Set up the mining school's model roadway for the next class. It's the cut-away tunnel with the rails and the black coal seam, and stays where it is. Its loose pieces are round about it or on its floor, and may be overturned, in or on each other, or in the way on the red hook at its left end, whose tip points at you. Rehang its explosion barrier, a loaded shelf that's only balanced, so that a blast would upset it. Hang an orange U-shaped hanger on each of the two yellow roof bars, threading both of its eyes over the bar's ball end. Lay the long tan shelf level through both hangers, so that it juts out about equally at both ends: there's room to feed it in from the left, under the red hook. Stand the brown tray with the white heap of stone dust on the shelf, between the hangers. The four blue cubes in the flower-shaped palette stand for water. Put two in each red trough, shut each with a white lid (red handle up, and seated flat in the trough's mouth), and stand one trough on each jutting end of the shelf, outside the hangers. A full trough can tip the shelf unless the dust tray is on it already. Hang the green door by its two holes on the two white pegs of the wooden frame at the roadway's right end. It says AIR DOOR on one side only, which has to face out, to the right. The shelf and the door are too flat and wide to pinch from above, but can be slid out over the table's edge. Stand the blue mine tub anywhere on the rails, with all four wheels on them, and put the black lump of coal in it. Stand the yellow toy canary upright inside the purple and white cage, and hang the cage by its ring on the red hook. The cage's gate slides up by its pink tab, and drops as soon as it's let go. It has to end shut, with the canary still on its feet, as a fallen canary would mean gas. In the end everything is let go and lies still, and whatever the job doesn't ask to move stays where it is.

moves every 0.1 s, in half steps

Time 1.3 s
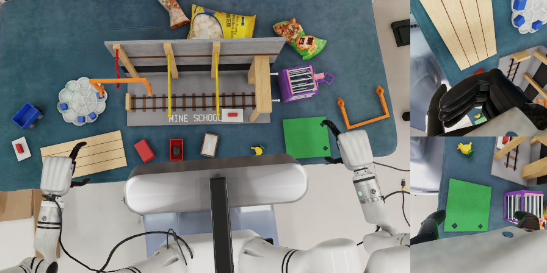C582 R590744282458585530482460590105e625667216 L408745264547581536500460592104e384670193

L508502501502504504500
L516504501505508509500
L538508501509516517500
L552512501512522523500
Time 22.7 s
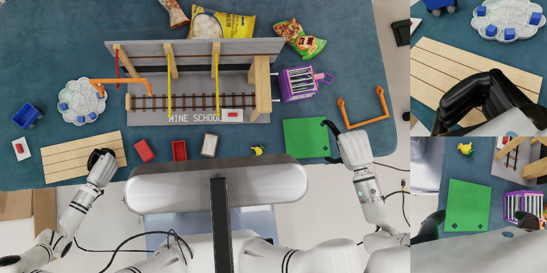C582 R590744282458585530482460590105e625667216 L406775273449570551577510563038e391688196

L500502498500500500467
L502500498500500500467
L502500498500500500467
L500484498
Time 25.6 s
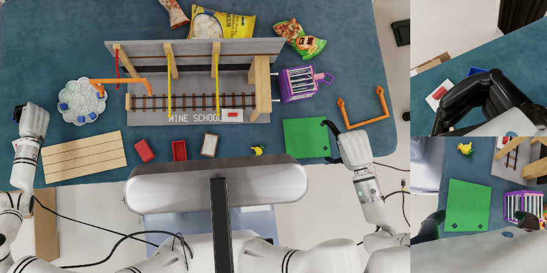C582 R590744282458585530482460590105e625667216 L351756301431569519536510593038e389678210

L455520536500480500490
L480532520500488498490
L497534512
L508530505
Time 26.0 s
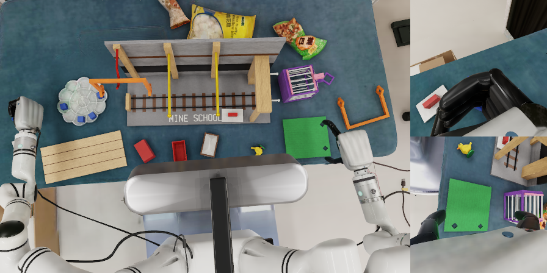C582 R590744282458585530482460590105e625667216 L346761304430570513528510596038e393684215

L510520505
L508510505
L508504505
L508500505
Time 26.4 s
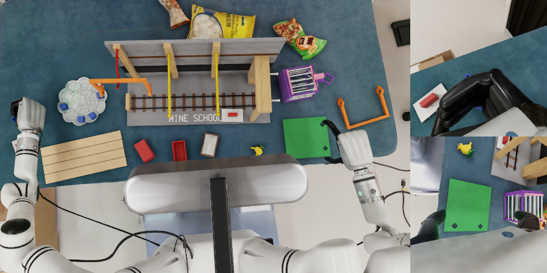C582 R590744282458585530482460590105e625667216 L346763304430570513528510595038e395687216

L506500505
L506500505
L504500504
L504500502
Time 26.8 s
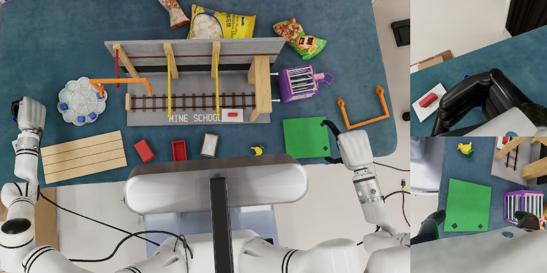C582 R590744282458585530482460590105e625667216 L346763305430570514529510595038e395687216

hold
L502500500500500500521
L500500500500498500521
L498500500500498500517
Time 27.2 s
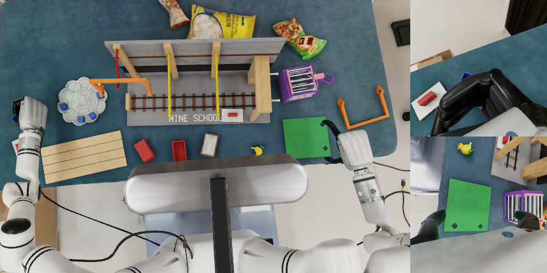C582 R590744282458585530482460590105e625667216 L347763305430570514529510595046e395687216

L496500498500500500506
hold
hold
hold
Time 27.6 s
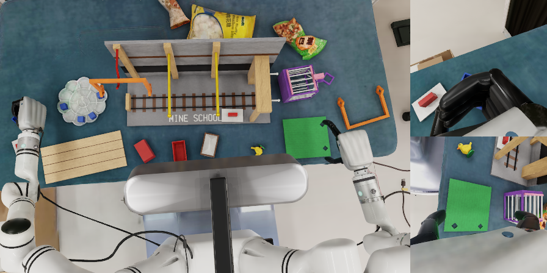C582 R590744282458585530482460590105e625667216 L347763305430570514529510595047e394686216

L508492499
L514482495
L521472494
L525466492
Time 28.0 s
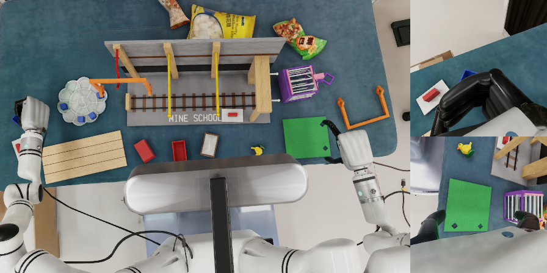C582 R590744282458585530482460590105e625667216 L351759304429569514529510595047e391682213

L525468492
L519474492
L507486495
L500496498
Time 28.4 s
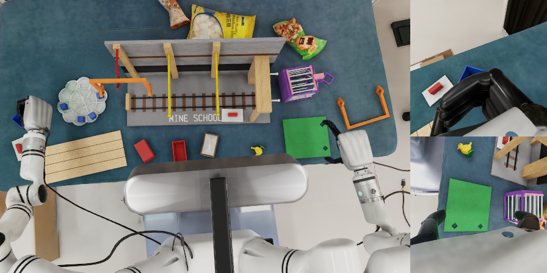C582 R590744282458585530482460590105e625667216 L355755304430570514529510595047e388677210

L496500498
L496500498
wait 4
L496498500500496496500
L494498499501494492500
L490496499502486482505
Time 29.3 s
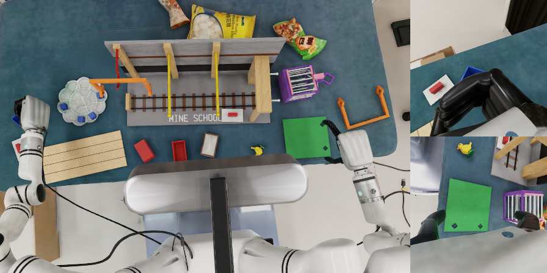C582 R590744282458585530482460590105e625667216 L354755303433573512526508596048e388676210

L484494497500480474505
L480490496503476468506
L478490496503474466506
L480490498503472464506
